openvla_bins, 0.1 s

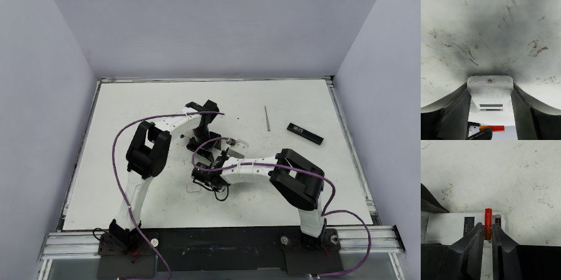R 93 75 991, 42 -49 77, 88 44 -19, 9. L 15 57 1064, 14 58 80, 49 -75 45, 54. Camera 950, -2 -52 -85

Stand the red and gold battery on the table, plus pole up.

130 124 126 121 123 136 7 128 128 128 128 128 128 100
